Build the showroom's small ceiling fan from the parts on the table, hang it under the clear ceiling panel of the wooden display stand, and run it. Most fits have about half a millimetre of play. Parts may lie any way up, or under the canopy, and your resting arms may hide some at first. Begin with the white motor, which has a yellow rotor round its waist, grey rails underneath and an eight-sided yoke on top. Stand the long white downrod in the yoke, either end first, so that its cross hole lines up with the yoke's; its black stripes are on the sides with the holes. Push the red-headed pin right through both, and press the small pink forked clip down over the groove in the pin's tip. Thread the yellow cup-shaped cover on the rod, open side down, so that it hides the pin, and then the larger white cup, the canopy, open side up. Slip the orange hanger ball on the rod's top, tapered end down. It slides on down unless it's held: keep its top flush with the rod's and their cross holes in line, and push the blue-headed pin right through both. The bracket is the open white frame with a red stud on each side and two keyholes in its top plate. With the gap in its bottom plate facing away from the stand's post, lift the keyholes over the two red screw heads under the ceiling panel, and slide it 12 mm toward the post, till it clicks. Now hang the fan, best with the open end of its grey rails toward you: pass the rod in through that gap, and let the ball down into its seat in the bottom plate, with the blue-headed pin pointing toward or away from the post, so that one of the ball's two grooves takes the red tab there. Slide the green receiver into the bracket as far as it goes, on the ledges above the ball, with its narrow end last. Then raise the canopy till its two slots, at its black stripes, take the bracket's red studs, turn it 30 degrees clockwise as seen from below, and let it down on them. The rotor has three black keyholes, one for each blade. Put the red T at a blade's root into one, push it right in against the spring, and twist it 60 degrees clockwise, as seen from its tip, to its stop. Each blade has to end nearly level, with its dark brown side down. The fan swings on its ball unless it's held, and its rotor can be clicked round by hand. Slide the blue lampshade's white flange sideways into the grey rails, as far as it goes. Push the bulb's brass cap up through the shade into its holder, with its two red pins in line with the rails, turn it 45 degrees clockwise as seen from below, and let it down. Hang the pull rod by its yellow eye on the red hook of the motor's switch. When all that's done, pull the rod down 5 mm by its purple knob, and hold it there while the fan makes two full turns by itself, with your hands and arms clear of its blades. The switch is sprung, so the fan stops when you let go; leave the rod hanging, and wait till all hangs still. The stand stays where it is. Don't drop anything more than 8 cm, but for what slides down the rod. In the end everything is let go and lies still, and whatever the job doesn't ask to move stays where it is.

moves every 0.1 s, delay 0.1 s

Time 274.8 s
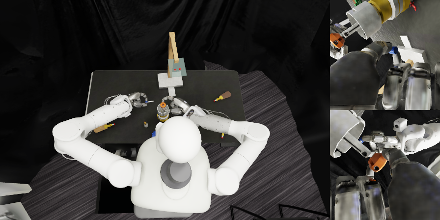C570 R502759354409541497501496400031e616720298 L474772363566575492483525595010e399694289

L515485483498505507494e505479503
L510487484499505507494e505481501
L506490486499504506494e504483499
L503492489499502505494e503486499
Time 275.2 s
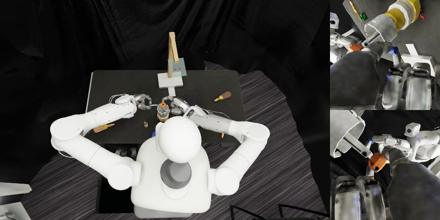C570 R502759354409541497501496400031e616720298 L480766355557581485487527596010e401685290

L501494492500502504494e502490499
L500497496e501494499
Le501498500
hold
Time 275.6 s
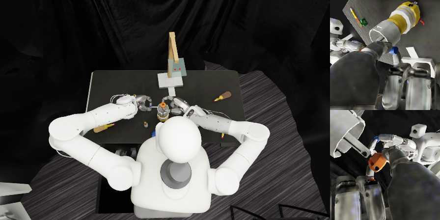C570 R502759354409541497501496400031e616720298 L480764352553583483488527596010e402681289

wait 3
R500502500
R500504500
R500504500
R500503500
R500502500
